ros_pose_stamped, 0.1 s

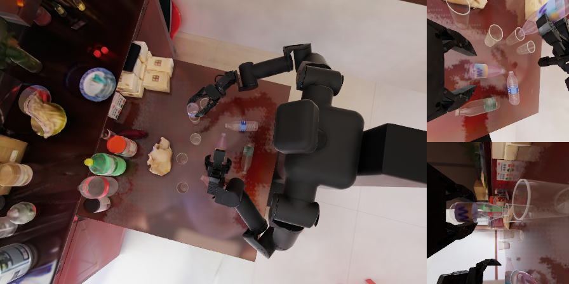R 466 -112 187, 58 80 -14, -81 58 0, 56. L 281 73 92, 3 -53 -85, -100 -6 0, 85. Camera 275 207 1349, 4 -16 -99, -97 -24 0
right_pose: {position: {x: 0.4659, y: -0.1117, z: 0.1872}, orientation: {x: -0.345, y: 0.672, z: 0.298, w: 0.583}}
right_gripper: {position: 0.0559}
left_pose: {position: {x: 0.2815, y: 0.0729, z: 0.0922}, orientation: {x: 0.700, y: -0.658, z: 0.202, w: 0.189}}
left_gripper: {position: 0.0846}

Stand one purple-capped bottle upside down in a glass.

right_pose: {position: {x: 0.4658, y: -0.1115, z: 0.1813}, orientation: {x: -0.345, y: 0.672, z: 0.298, w: 0.584}}
right_gripper: {position: 0.0151}
left_pose: {position: {x: 0.2814, y: 0.0730, z: 0.0922}, orientation: {x: 0.700, y: -0.659, z: 0.202, w: 0.189}}
left_gripper: {position: 0.0841}
